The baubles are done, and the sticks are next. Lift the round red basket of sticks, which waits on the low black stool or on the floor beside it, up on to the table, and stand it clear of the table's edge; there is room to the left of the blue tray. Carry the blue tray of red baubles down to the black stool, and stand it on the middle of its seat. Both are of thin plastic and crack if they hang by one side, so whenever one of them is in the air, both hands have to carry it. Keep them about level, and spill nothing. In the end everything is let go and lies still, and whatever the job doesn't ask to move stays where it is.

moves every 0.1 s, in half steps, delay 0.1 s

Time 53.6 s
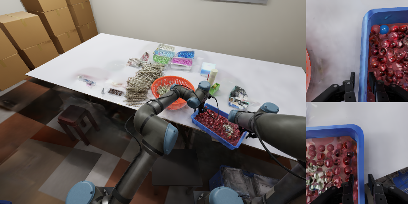C547 R668723372506600506572500430033 L597723427513598513571500430032

R500498502502500500468 L500502500498500500468
R500498500502500500483 L500502500498500500483
R500498500500500500490 L500502500500500500483
R500498500500500500490 L500502500500500500483
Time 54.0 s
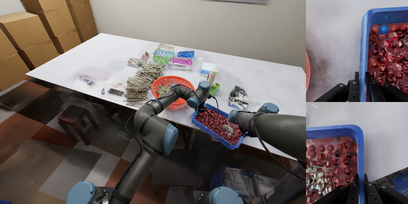C547 R668723372506600506572500430011 L597723427513598512571499430017

R500498500500500500490
hold
hold
hold
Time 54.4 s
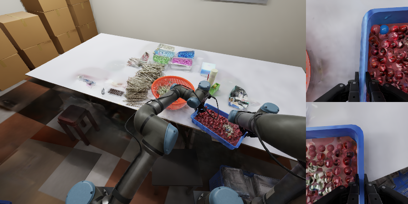C547 R668723372506600506572500430011 L597723427513598512571499430017

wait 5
R498486499 L496486499
R497472497 L493472497
R486456491 L484454491
R479452488 L477444489
R472458484 L470450484
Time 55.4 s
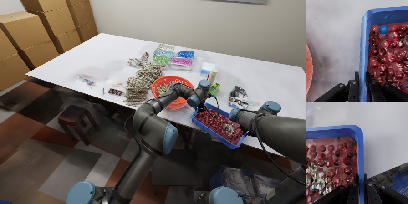C547 R666716370506600506572500430011 L595718426512599511571499430017

R473468482 L472460484
R475480481 L474470484
R477484481 L476474483
R477488481 L476478483
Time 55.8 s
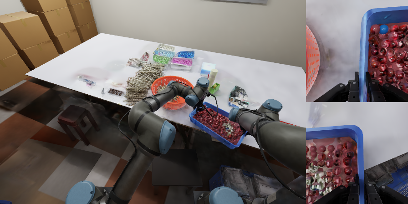C547 R661712367506600506572500430011 L590713422512599511571499430017

R480488484 L481480488
R479492482 L480482486
R479494480 L480484484
R474494477 L475484481
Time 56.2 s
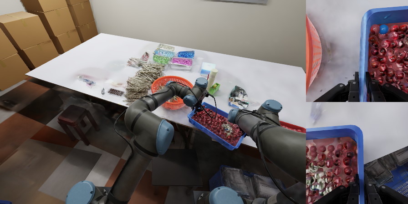C547 R658710364506600507572500430011 L586712419512599511571499430017

R477494481 L478484485
R479496480 L478486483
R479498480 L479488480
R479498478 L477488479
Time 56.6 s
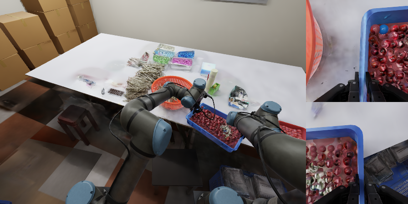C547 R654709360506600506572500430011 L582711415512599511571499430017

R479498478 L477488481
R484500485 L484490485
R487500487500498500490 L484490485502498500490
R487502487 L482492484
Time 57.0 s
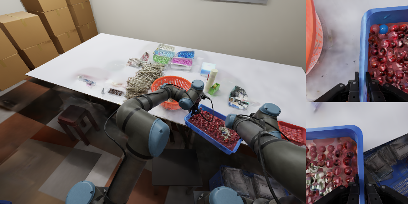C547 R651709357506600506572500430011 L579710412512599511571499430017

R484502483500496500490 L477492479502496500490
R484502483 L479492478
R487500489500496500490 L484492485
R487502489 L484492485502496500490
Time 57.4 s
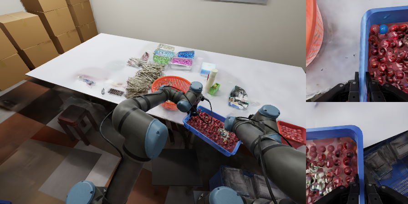C547 R648709354506600507573500432011 L575710407512599512572500431017

R487504489498496500490 L482494484
R487504487498496500490 L479494478502494500490
R487504487498494500490 L479494478501496498490
R489502488 L484494483500494498490
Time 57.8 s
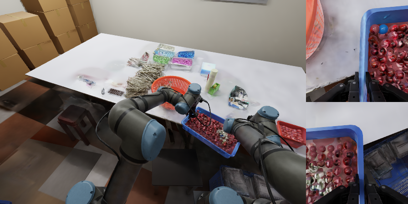C547 R646709352506600506575500434011 L572711404512599512574500433017

R487504489500496500490 L481494482
R490504490500496500490 L481494482502494500490
R487506489500494500490 L478496476
R488504491 L479496478502494500490
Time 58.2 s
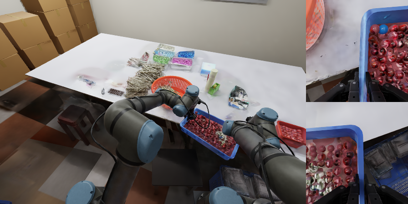C547 R644710350506600507577500436011 L568711400512598513576499435017

R490504490500496500490 L484496483
R490504492500494500490 L483496481500494500490
R490506492500494500490 L483496481502494500490
R488506491500494500490 L478496476502492500490
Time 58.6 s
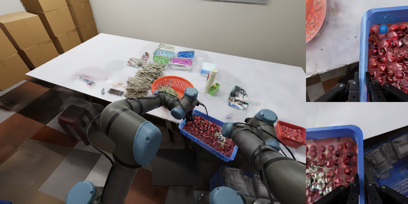C547 R642710349505600507579500439011 L565712396511599513578499438017

R490506490500494500490 L481496478502494500490
R490504492 L483496479500494500490
R490506492500494500490 L483498481502494500490
R490506494500494500490 L481498480502494500490
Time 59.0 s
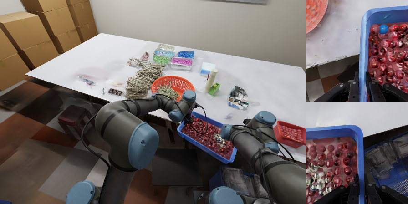C547 R640711347505600507581500441011 L562713392510599513580500440017

R490508492500492500490 L480500476502494500490
R490508492498492500490 L481498478500494500490
R492506494 L486498483501494498490
R493506496500496500490 L486498483501494498490
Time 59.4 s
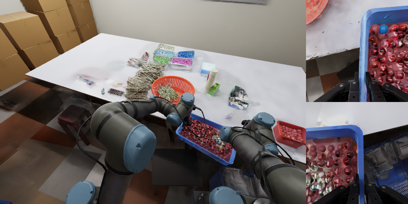C547 R638712346505600507583500445011 L558714387510599514582500443017

R490506494500494500490 L483498481501494498490
R488508494500492500490 L481500478500492500490
R488508494500492500490 L481500478500492500490
R490508494 L483500481502492500490
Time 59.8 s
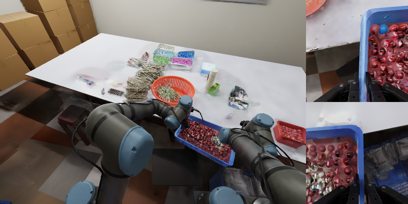C547 R637713345504600508585500448011 L555715383509599514585499447017

R490508494500494500490 L483500479502494500490
R491508496498494500490 L483500479502494500490
R491510496498492500490 L480502476502492500490
R491510496500492500490 L482502477502492500490
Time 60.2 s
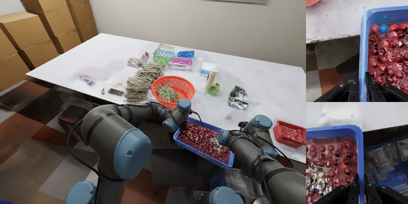C547 R635715344504600508587500451011 L552716379509599515587499450017

R490508494500494500490 L485500481502494500490
R491508496500494500490 L486500483500494500490
R491508496498494500490 L483502481500492500490
R489512496500492500490 L482504477500492500490
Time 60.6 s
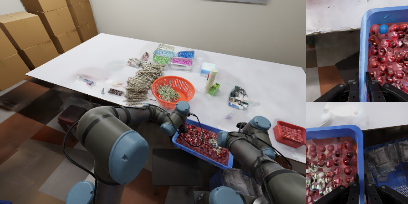C547 R633716344504600508589501455011 L549717375508599515589499454017

R489512496500492498490 L482504475502492500490
R491510496500494498490 L485502481502494500490
R493508497498494500490 L487502480502494500490
R491510498500492500490 L486502483502494500490
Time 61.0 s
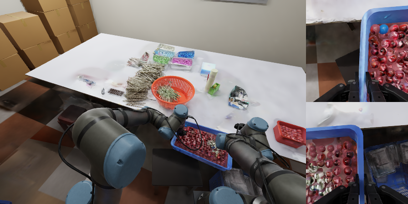C547 R632718343504600508591500458011 L546719371507599515591500458017

R489512498500492500490 L482504477502492500490
R489514496500492500490 L482506477502492500490
R493510497 L488502482500494498490
R491512498498494500490 L486504483500494500490
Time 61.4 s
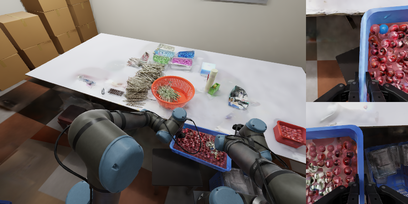C547 R630720343503600509593501463011 L543721367507599516592500462017

R489512498500494498490 L486504483500492500490
R487514499500492498490 L482508477502492500490
R489514498500492500490 L484506477502492500490
R492510500498492500490 L488504482501494498490
